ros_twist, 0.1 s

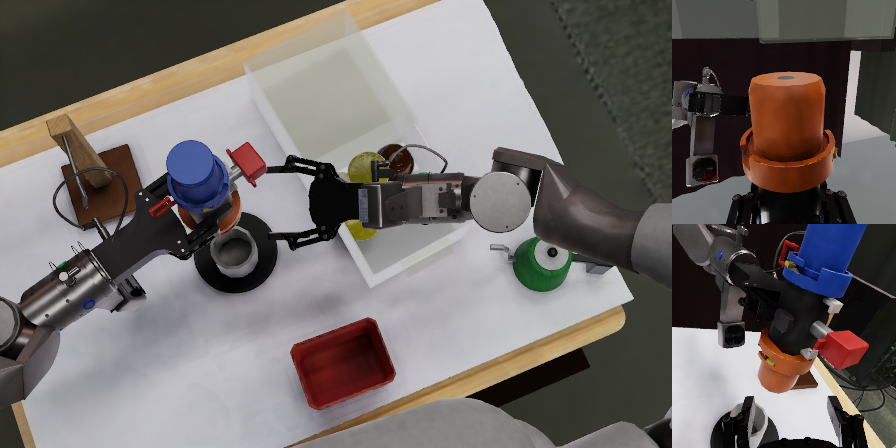R 403 -45 174, 41 89 -21, 89 -34 29, 69. L 426 27 231, 26 -97 -1, 97 26 0, 48. Camera 97 9 1214, 24 -10 -97, -39 -92 0

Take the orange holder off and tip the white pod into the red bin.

right_twist: {linear: {x: -0.004, y: 0.028, z: -0.009}, angular: {x: 0.07, y: 0.51, z: -0.10}}
right_gripper: {position: 0.070}
left_twist: {linear: {x: 0.000, y: 0.000, z: 0.000}, angular: {x: 0.00, y: 0.00, z: 0.00}}
left_gripper: {position: 0.034}
